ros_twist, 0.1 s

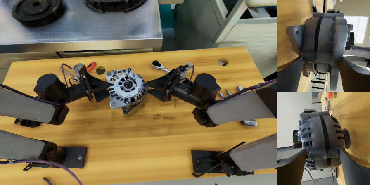R 265 -45 98, 51 85 -16, -8 -14 -99, 61. L 255 121 100, 48 -87 -13, 4 -12 99, 63. Camera 43 -16 541, 41 3 -91, 3 -100 -3

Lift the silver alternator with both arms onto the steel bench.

right_twist: {linear: {x: 0.000, y: 0.000, z: 0.000}, angular: {x: 0.01, y: 0.04, z: -0.01}}
right_gripper: {position: 0.023}
left_twist: {linear: {x: 0.006, y: 0.007, z: 0.001}, angular: {x: 0.01, y: -0.01, z: 0.02}}
left_gripper: {position: 0.022}
